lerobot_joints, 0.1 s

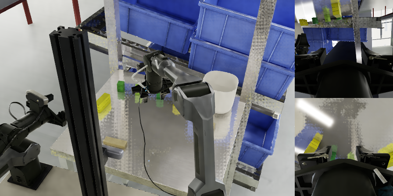R joints 40 112 -98 -12 60 13, 379 -14 109, 30 12 -95, -52 85 -6, 53. L joints -10 1 0 -3 11 10, 183 264 153, 97 -17 -15, 19 97 13, 85. Camera -555 -334 887, 74 27 -62, 34 -94 -1
{"right_j1.pos": 40.0, "right_j2.pos": 111.8, "right_j3.pos": -97.8, "right_j4.pos": -12.0, "right_j5.pos": 60.0, "right_j6.pos": 13.4, "right_grip.pos": 62, "left_j1.pos": -9.6, "left_j2.pos": 1.0, "left_j3.pos": 0.5, "left_j4.pos": -3.5, "left_j5.pos": 10.8, "left_j6.pos": 10.3, "left_grip.pos": 100}

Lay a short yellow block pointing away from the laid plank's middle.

{"right_j1.pos": 32.3, "right_j2.pos": 121.3, "right_j3.pos": -111.3, "right_j4.pos": -18.3, "right_j5.pos": 61.9, "right_j6.pos": 34.0, "right_grip.pos": 63, "left_j1.pos": -9.6, "left_j2.pos": 1.0, "left_j3.pos": 0.5, "left_j4.pos": -3.5, "left_j5.pos": 10.8, "left_j6.pos": 10.3, "left_grip.pos": 100}
